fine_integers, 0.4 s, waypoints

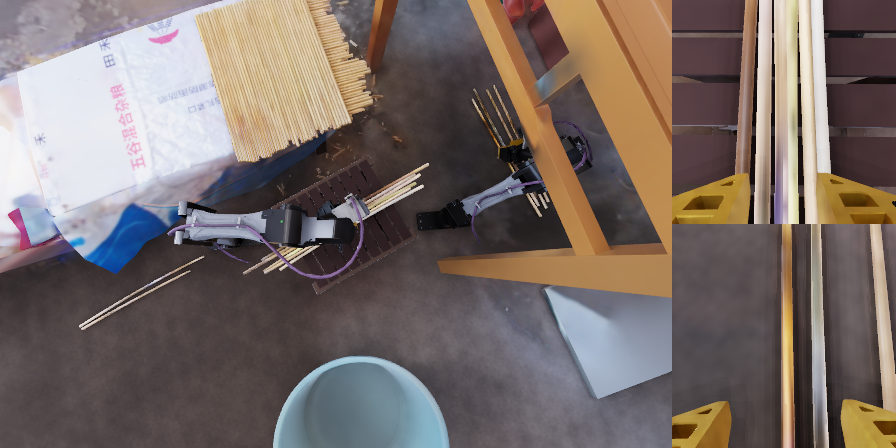R 261 -675 39, 63 29 -72, 35 -93 -6, 50. L -1 -21 297, 28 -59 -76, -90 -43 -1, 28. Camera -114 26 1028, 13 -1 -99, -9 -100 0
26064,-67470,3880,-27097,-4584,-10688,4971,-57,-2121,29717,22339,-14177,8314,2750

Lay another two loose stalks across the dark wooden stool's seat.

27339,-67789,1610,-28017,-4691,-10109,4868,-28,-1960,31120,22361,-14295,8343,2752
